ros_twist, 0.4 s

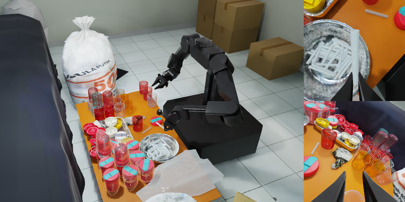R 306 -145 204, 91 28 -30, 39 -82 42, 28. L 377 255 142, 27 -30 -91, -73 -69 2, 8. Camera 920 1478 1268, -28 -77 -56, -94 35 0

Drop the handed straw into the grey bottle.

right_twist: {linear: {x: 0.011, y: 0.060, z: 0.017}, angular: {x: 0.33, y: 0.36, z: 0.29}}
right_gripper: {position: 0.028}
left_twist: {linear: {x: -0.011, y: -0.117, z: 0.028}, angular: {x: -0.36, y: -0.31, z: -0.08}}
left_gripper: {position: 0.005}
